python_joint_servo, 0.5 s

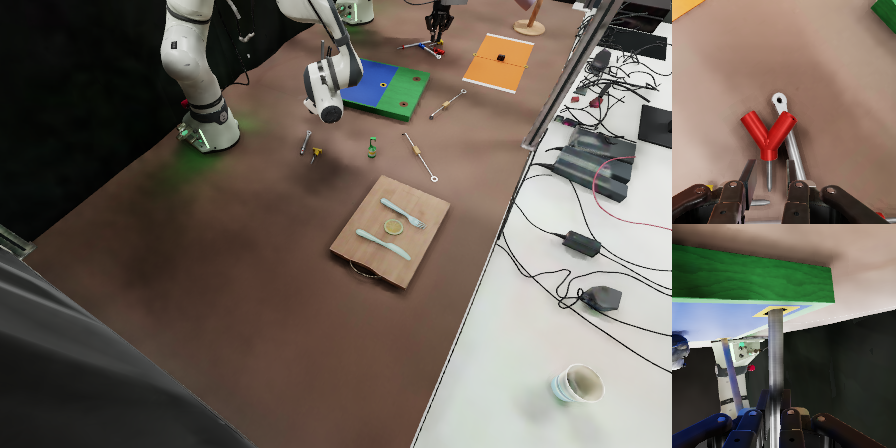R joints 41 27 -9 -140 84 94 18, 183 -114 105, -61 78 -17, -80 -60 10, 12. L joints 6 8 -20 -150 -44 163 66, 443 422 53, 11 -28 -95, -61 -78 16, 28. Camera 880 -1118 845, -31 47 -83, 85 52 -2
right.servo_j([0.711, 0.470, -0.163, -2.442, 1.460, 1.643, 0.307])
right.gripper.move(0.012)
left.servo_j([0.112, 0.141, -0.341, -2.619, -0.762, 2.844, 1.159])
left.gripper.move(0.028)

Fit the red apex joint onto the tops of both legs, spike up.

right.gripper.move(0.000)
left.servo_j([0.120, 0.175, -0.351, -2.608, -0.779, 2.867, 1.180])
